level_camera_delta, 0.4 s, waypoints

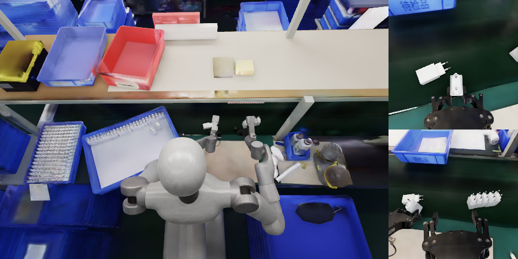R 273 1152 611, -11 55 83, 99 -1 14, 71. L 115 1275 650, 18 70 69, 98 -7 -19, 21. Camera 1313, -2 89 46, 100 2 0

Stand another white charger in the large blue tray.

R500500500500500500500 L499482491500500499479
